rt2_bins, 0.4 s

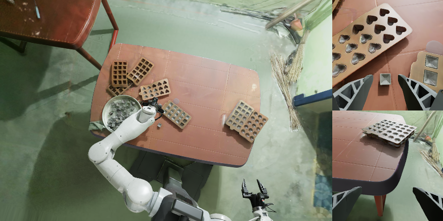R 249 -409 103, 75 29 -59, 37 -93 1, 82. L 487 340 61, 50 0 -87, 1 -100 0, 40. Camera 294 185 1318, 14 6 -99, 39 -92 0

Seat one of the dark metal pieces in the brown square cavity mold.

0 128 128 128 128 128 128 0 130 127 109 128 128 133 128
